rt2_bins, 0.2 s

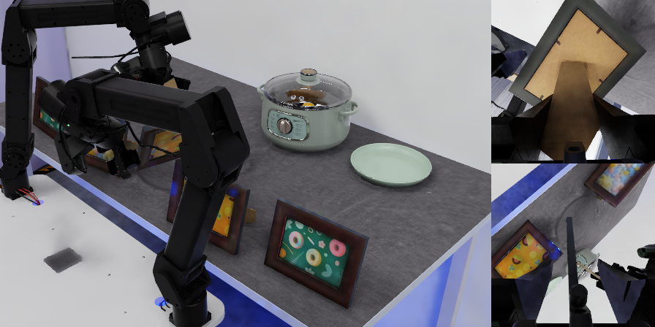R 93 -41 223, 70 35 -63, 24 71 66, 61. L 213 -27 248, -26 -68 -68, 89 9 -44, 52. Camera -496 -897 772, 63 59 -50, 68 -73 1

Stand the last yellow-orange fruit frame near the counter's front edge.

0 144 126 121 121 124 128 94 128 128 128 128 128 128 220
